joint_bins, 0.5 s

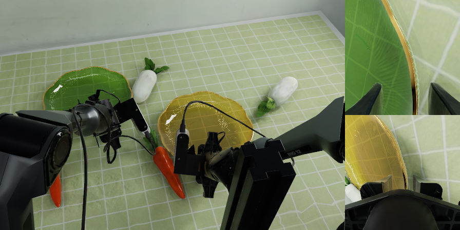R joints 56 101 -40 -73 30 45, 269 -78 28, 60 2 -80, -78 25 -58, 37. L joints -30 115 -65 56 19 -5, 440 140 29, 59 3 -80, -77 -29 -57, 36. Camera -178 91 757, 64 -14 -76, -21 -98 0

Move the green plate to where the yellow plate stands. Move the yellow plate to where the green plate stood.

128 128 127 129 128 127 0 128 128 128 128 127 130 0
